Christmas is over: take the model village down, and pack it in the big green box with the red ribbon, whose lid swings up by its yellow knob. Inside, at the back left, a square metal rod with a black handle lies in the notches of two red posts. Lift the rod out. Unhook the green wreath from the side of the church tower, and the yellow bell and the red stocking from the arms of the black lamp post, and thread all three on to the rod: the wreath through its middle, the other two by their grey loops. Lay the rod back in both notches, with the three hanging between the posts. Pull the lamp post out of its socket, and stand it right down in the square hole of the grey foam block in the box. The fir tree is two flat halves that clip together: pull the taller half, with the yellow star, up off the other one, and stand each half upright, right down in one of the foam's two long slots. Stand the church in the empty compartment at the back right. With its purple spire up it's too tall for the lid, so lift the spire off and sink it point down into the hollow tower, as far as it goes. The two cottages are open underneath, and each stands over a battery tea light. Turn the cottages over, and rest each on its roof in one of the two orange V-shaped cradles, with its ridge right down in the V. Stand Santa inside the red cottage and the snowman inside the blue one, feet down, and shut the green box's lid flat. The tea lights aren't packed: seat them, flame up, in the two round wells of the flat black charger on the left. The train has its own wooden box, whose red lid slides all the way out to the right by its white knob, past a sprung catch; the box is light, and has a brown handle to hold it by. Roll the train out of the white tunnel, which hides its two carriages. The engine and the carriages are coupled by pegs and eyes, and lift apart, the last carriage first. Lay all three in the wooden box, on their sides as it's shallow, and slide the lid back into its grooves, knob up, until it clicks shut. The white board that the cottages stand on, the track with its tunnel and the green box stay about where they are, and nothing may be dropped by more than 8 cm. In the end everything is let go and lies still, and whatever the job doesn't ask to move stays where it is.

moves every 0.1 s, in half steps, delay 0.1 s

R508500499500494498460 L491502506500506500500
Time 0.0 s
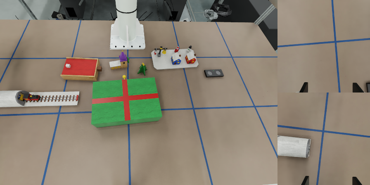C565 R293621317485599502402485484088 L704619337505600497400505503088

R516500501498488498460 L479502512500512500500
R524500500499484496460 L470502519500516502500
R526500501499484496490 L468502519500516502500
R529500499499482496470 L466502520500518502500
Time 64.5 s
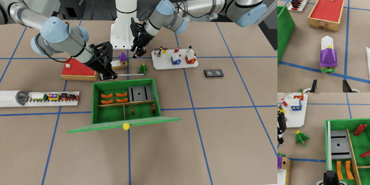C565 R476637335547588503508500400017 L499652387451587488476500597054

R478512543500502500490
R478510545
R478512545
R481510537
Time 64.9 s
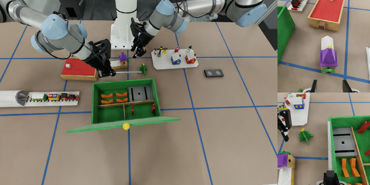C565 R474639340547588503507500400017 L499652387451587488476500597054

R483514536500502500490
R484520532
R484526532
R484528532
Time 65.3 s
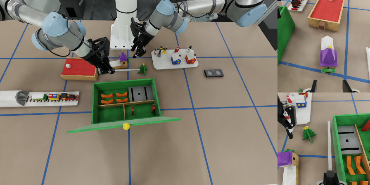C565 R472641344547588503506500400017 L499652387451587488476500597054

R484530530
R487528528
R487526526
R487524524
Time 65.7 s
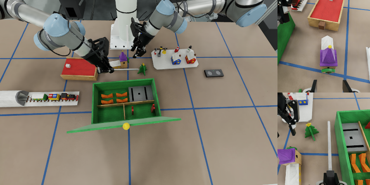C565 R470644348547588503506500400017 L499652387451587488476500597054

R488522522500502500490
R491516517
R494516513
R494514511
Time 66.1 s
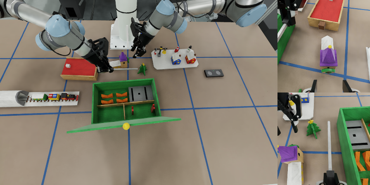C565 R469647350547588502505500400017 L499652387451587488476500597054

R494516509
R494516509
R495518507
R495518505
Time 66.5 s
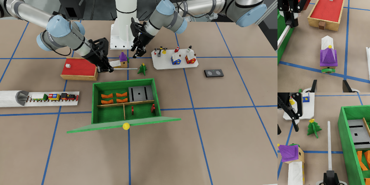C565 R469648352547588502505500400017 L499652387451587488476500597054

R495516505
R495514505
R495512505
R495512503
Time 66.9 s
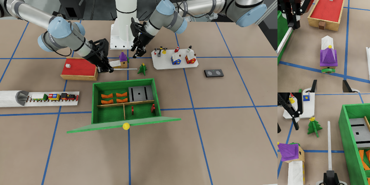C565 R469650352547588502505500400017 L499652387451587488476500597054

R495512503
R495510503
R495510503
R495510503
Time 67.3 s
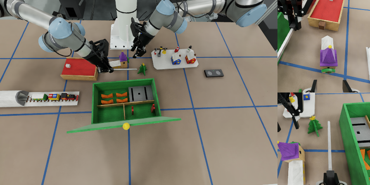C565 R468651353547588502505500400017 L499652387451587488476500597054

R495510503
R495510503
R495510503
R495510503
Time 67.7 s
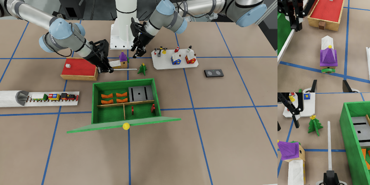C565 R468652353547588502505500400017 L499652387451587488476500597054

R496510501
R496510501
R496508501
R496506501
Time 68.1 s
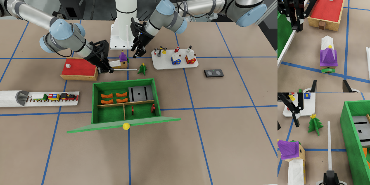C565 R468653353547588502505500400017 L499652387451587488476500597054

R496504501
R496502499
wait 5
L492510499
L486520497
L482526497
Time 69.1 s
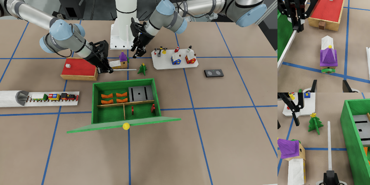C565 R468653354547588502505500400017 L498653387451587488476500597054

L480530496
L482528497
L482528497
L484526497
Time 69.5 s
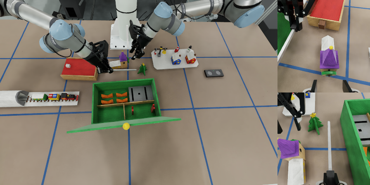C565 R467653353547588502505500400017 L496656386451587488476500597054

L484524497
L486522499
L488522500
L488520500
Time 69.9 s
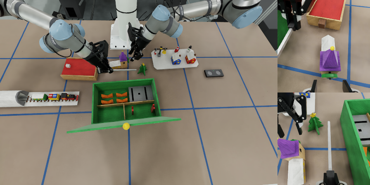C565 R467653353547588502505500400017 L494659386451587488476500597054

L490518500
L490516500
L492514501
L492512501
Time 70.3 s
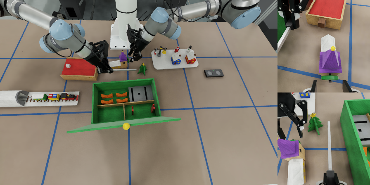C565 R468653353547588502505500400017 L493661385451587488476500597054

L492512501
L494510501
L494510501
L494510501
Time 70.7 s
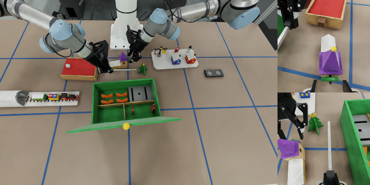C565 R468653353547588502505500400017 L493663385451587488476500597054

L494508501
L494508501
L496508501
L496508501
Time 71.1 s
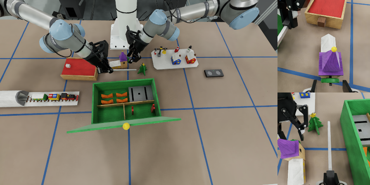C565 R468653353547588502505500400017 L492664385451587488476500597054

L496508501
L496508501
L494508501
L494508501
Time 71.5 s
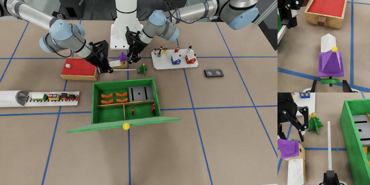C565 R468653353547588502505500400017 L492664385451587488476500597054

L494508501
L496506501
L498504502
L498502502500498500460
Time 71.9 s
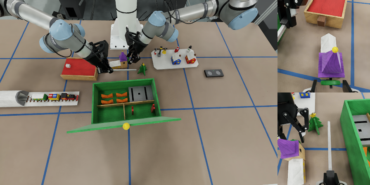C565 R468653353547588502505500400017 L491665385451587488476500597054

L500500502500498500460
L500500502500498500460
hold
L500500500500500500460
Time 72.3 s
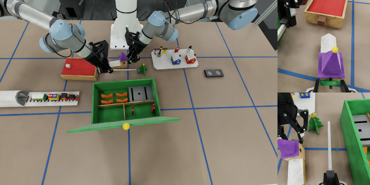C565 R468653353547588502505500400017 L491665385452587488475500597039

L500500500500500500461
L500500500500500500461
L500500500500500500461
hold
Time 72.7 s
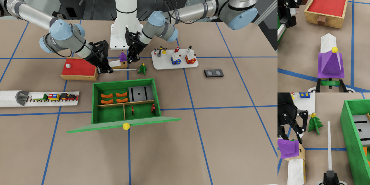C565 R468653353547588502505500400017 L491665385452587488475500597039

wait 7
L500490500
L500482500
L500482500
L500486500
L512492502
L524496504
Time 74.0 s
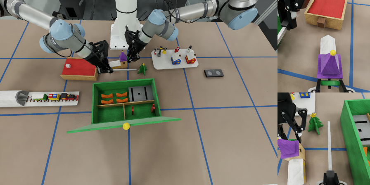C565 R468653353547588502505500400017 L491663386451587488475500597039

L528498505
L535500507
L537500507
L535500507
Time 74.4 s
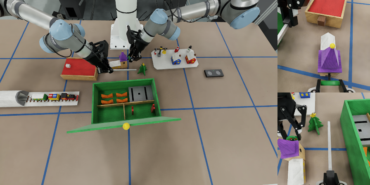C565 R468653353547588502505500400017 L494663386452587488475500597039

L536490503
L537478499
L534440482500504502490
L532404467500506502490
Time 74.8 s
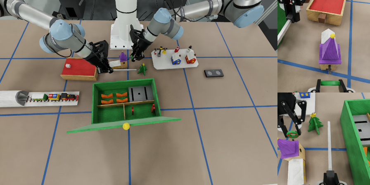C565 R468653353547588502505500400017 L499661387451587488475500597039

L533376441500512502490
L535360421500516502490
L533388423500516502490
L529418430500514502490
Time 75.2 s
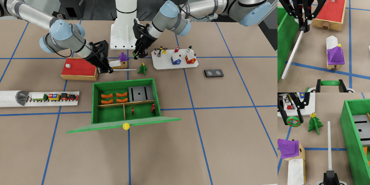C565 R468653353547588502505500400017 L503647379450586490480500598039

L523448439500512502490
L520470447500510502490
L517482450500508502490
L517490450500508500490
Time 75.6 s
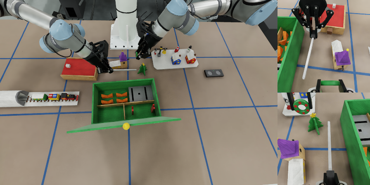C565 R468653353547588502505500400017 L506640372449586493485500599039

L517492452500508502490
L517492452500508502490
L516502456500508502490
L514512458500508502490
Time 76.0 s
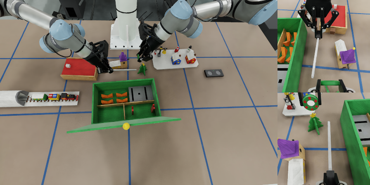C565 R468653353547588502505500400017 L508639367449586494488500599039

L514522460500508500490
L513528462500506500490
L513530464500506500490
L512530466
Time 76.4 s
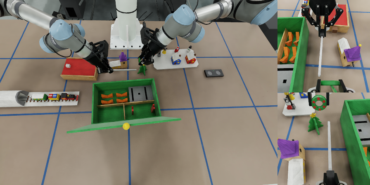C565 R468653353547588502505500400017 L509642363448585496491500600039

L512528468500506502490
L509526471
L509524473
L506524481
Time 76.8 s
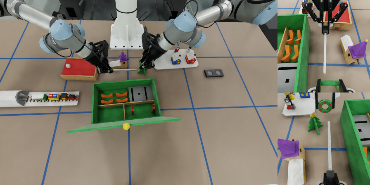C565 R468653353547588502505500400017 L510645359448585497493499600039

L505524485
L502524490
L501522494
L501520496
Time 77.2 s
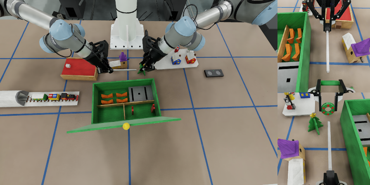C565 R468653353547588502505500400017 L511648358448585497494500600039

L501520496
L500518498
L498518498
L498516500
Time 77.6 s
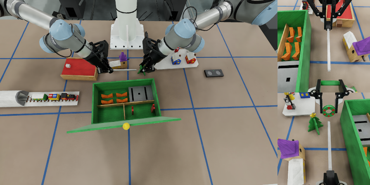C565 R468653353547588502505500400017 L511649357447585497494500600039

L498516500
L498514500
L500512500
L500512500
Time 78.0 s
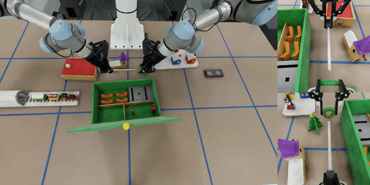C565 R468653353547588502505500400017 L511651357447585497494500600039

L500512500
L500512500
L498512500
L498512500
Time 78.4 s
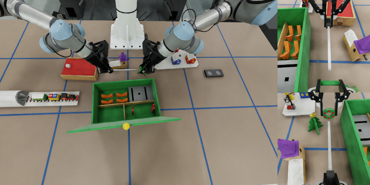C565 R468653353547588502505500400017 L511652357447585497494500600039

L498512500
L498512500
L500510500
L500510500
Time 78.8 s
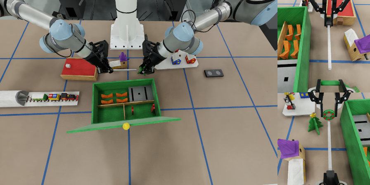C565 R468653353547588502505500400017 L511653357447585497494500600039

L500508500
L498506500
L498506500
L498504500
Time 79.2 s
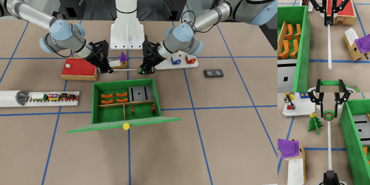C565 R468653353547588502505500400017 L511654357447585497494500600039

hold
hold
hold
hold
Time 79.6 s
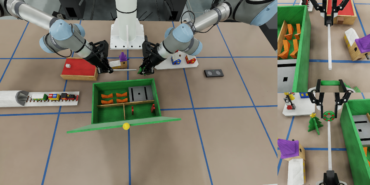C565 R468653353547588502505500400017 L511654357447585497494500600039

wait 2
L492494501500502498490
L484488501501502494490
L471488501501502494490
L461486501501502494490
L467490500
L465494500
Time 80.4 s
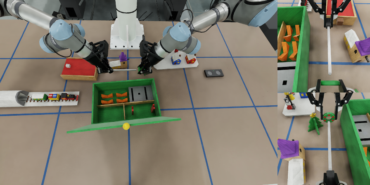C565 R468653353547588502505500400017 L508653357449586498495499600039

L462496499
L466498498
L464502497
L462502497
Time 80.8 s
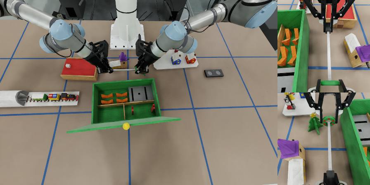C565 R468653353547588502505500400017 L503652357450586498495499600039

L458504498
L466504498
L464504499
L466504498
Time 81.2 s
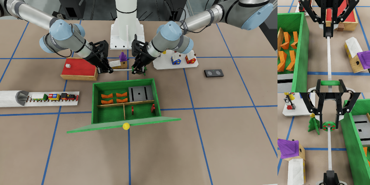C565 R468653353547588502505500400017 L499653357450587498495499600039

L464504499
L466502498
L468502498
L470502499
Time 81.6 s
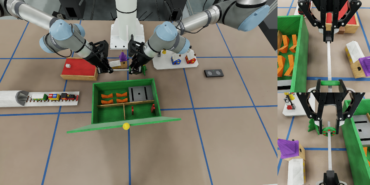C565 R468653353547588502505500400017 L494653356450587498495499600039

L472502499
L474504499
L476504500
L478502498
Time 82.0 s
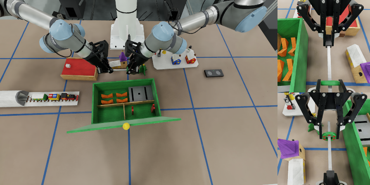C565 R468653353547588502505500400017 L491653356450587498495499600039

L482502499
L484502499
L486502499
L488502500
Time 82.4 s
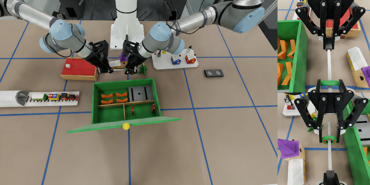C565 R468653353547588502505500400017 L489653356450587498495499600039

L488502500
L490502500
L490502500
L490502498
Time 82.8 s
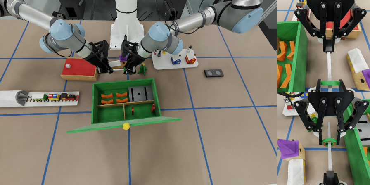C565 R468653353547588502505500400017 L487653356450587498495499600039

L492502499
L492502499
L492500499
L492500501
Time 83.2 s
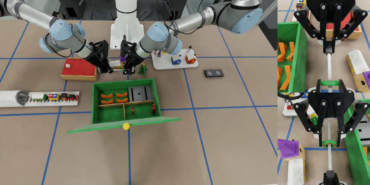C565 R468653353547588502505500400017 L486654356450587498495499600039

L492500501
L492502501
L492502501
L492502499
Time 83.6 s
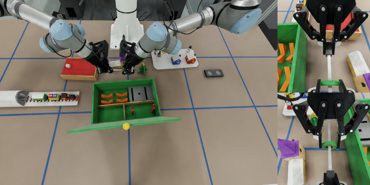C565 R468653353547588502505500400017 L485654356450587498495499600039

L492502499
L494502499
hold
hold
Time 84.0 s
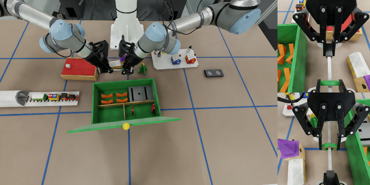C565 R468653353547588502505500400017 L484654356450587498495499600039

hold
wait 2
L502500500500500500516
L502500500500500500516
L502498500500500500516
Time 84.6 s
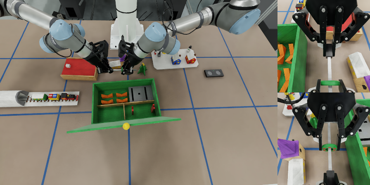C565 R468653353547588502505500400017 L484654356450587498495499600039

L502498500500500500516
L502498500500500500516
hold
hold
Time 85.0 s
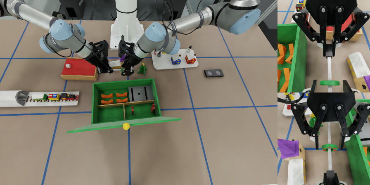C565 R468653353547588502505500400017 L484654356450587498495499600055

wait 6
L514474499
L531448500
L540444505500500500477
L545450510500500500477
L545462512500500500477
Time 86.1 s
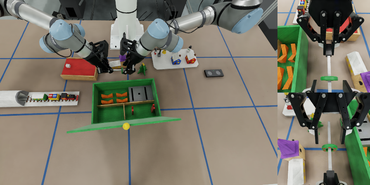C565 R468653353547588502505500400017 L488648356450587498495499600055

L544472514
L544478516500500500486
L544480516
L544480516
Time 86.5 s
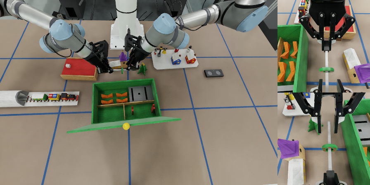C565 R468653353547588502505500400017 L493645358450587498495499600032

L538482515
L540488515
L539492517
L541496520500498500500
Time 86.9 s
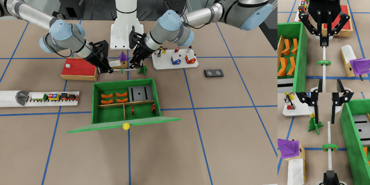C565 R468653353547588502505500400017 L498643360450587498495499600032

L543498520
L543498522
L543498522
L542500524
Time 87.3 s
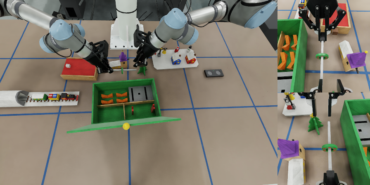C565 R468653353547588502505500400017 L503643362450587498494499600032

L542500524
L542500524
L542500524
L542500526500498500500
